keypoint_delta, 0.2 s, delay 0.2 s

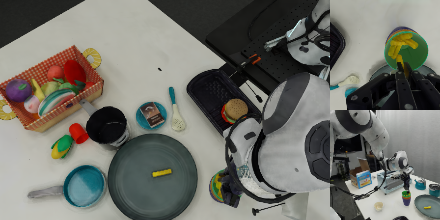R 143 618 130, -15 98 11, -32 6 -95, 9. Camera 756, 0 89 45, 100 -1 0

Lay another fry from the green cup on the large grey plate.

R494498493516499505508499529
